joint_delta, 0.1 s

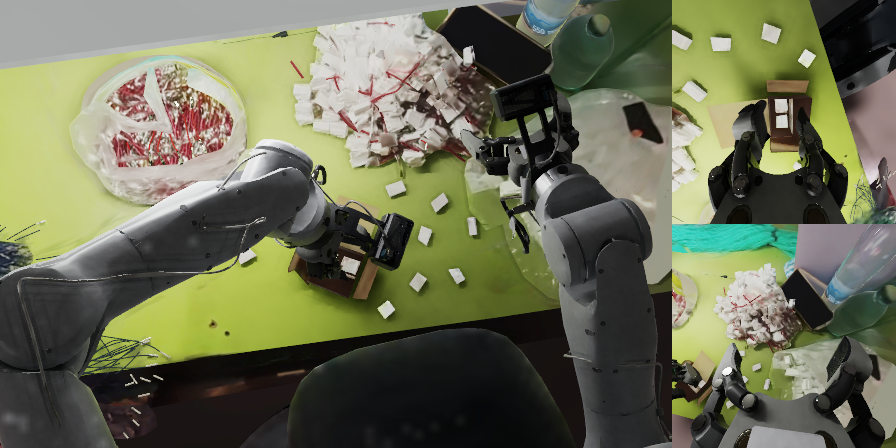R joints -89 -79 92 -126 -77 -3 65, 455 -243 179, 79 12 -60, 15 -99 0, 121. L joints 6 -73 20 -78 37 -50 -27, 325 -8 49, -29 -32 -90, -86 50 10, 37. Camera 187 32 1277, 15 -3 -99, -19 -98 0

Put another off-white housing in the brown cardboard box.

L493498510502499502511507
